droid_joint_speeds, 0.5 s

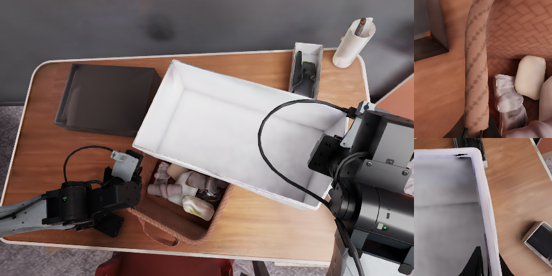R joints 5 104 134 -87 -2 8, 395 -267 352, 53 8 -84, -1 -99 -11, 8. L joints -55 62 50 -57 -32 -47, 202 178 162, 60 7 -79, -1 -99 -10, 8. Camera 214 -144 868, 20 22 -95, 38 -91 -13

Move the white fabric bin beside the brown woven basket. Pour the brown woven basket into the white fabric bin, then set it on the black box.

[0.24, 0.13, -0.21, 0.33, 0.15, 0.21, 1.00, -0.39, -0.04, -0.01, -0.24, -0.09, -0.38, 1.00]
